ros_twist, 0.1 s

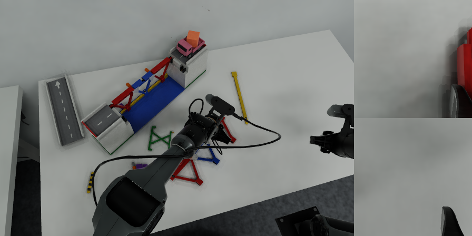R 205 -396 125, 38 -18 -91, -41 -91 0, 29. L 366 -142 12, 28 -39 -88, -80 -59 1, 18. Camera 98 54 740, 41 -11 -90, -26 -97 0

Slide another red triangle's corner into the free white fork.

right_twist: {linear: {x: 0.000, y: 0.000, z: 0.000}, angular: {x: 0.00, y: 0.00, z: 0.00}}
right_gripper: {position: 0.030}
left_twist: {linear: {x: -0.016, y: 0.020, z: 0.000}, angular: {x: 0.00, y: 0.00, z: 0.00}}
left_gripper: {position: 0.017}
